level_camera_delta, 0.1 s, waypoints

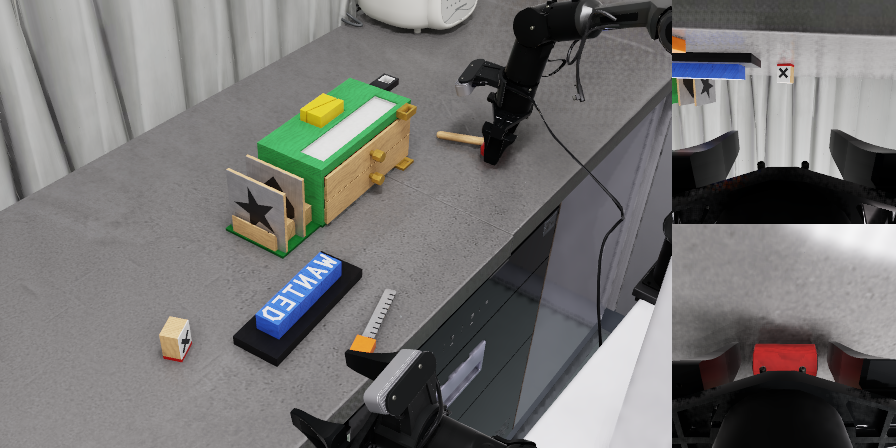R 275 786 1183, -14 99 7, -43 0 -90, 84. L -5 701 582, -78 14 61, -61 3 -79, 89. Camera 806, 0 63 78, 100 0 0

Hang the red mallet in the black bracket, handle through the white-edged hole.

R497500501501499501501 L500500500500500500500
